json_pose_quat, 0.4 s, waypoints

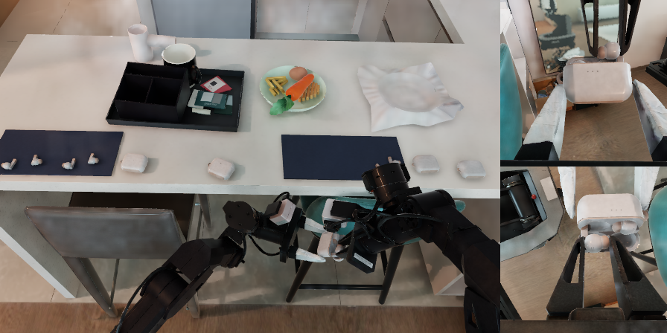R 347 -165 54, 13 41 -91, 96 -30 0, 23. L 371 -136 23, -29 -95 9, -96 29 -1, 59. Camera 5 15 751, 61 2 -79, 6 -100 2
{"right": {"position": [0.347, -0.165, 0.054], "rotation": [0.128, -0.785, -0.579, -0.176], "gripper": 0.023}, "left": {"position": [0.371, -0.136, 0.023], "rotation": [0.593, 0.397, -0.544, 0.441], "gripper": 0.059}}

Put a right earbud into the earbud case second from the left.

{"right": {"position": [0.352, -0.154, 0.054], "rotation": [0.097, -0.794, -0.585, -0.137], "gripper": 0.000}, "left": {"gripper": 0.019}}
